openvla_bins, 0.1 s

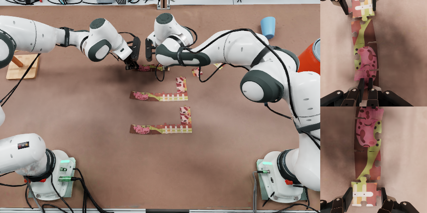R 25 -229 1175, 2 36 93, -5 -93 36, 54. L -132 -224 1179, 38 36 85, -9 93 -35, 12. Camera 1038, -2 -35 -94

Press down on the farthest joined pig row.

128 128 133 128 128 128 123 128 128 128 128 128 128 35
